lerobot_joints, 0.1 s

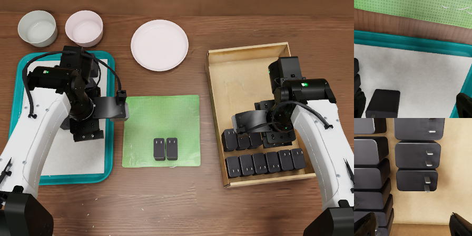R joints 5 105 85 -71 0 -93, 339 -230 133, -1 -1 -100, 99 13 -1, 67. L joints -5 109 90 -72 -1 77, 357 215 134, 0 1 -100, -99 -15 0, 82. Camera 149 2 877, 28 0 -96, 1 -100 1
{"right_j1.pos": 4.6, "right_j2.pos": 104.9, "right_j3.pos": 85.0, "right_j4.pos": -70.9, "right_j5.pos": -0.3, "right_j6.pos": -93.3, "right_grip.pos": 72, "left_j1.pos": -5.3, "left_j2.pos": 108.7, "left_j3.pos": 90.1, "left_j4.pos": -71.8, "left_j5.pos": -0.7, "left_j6.pos": 77.0, "left_grip.pos": 89}

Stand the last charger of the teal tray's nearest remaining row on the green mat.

{"right_j1.pos": 4.6, "right_j2.pos": 104.9, "right_j3.pos": 85.0, "right_j4.pos": -70.9, "right_j5.pos": -0.3, "right_j6.pos": -93.3, "right_grip.pos": 72, "left_j1.pos": 6.4, "left_j2.pos": 114.0, "left_j3.pos": 98.1, "left_j4.pos": -74.0, "left_j5.pos": -0.5, "left_j6.pos": 92.2, "left_grip.pos": 90}
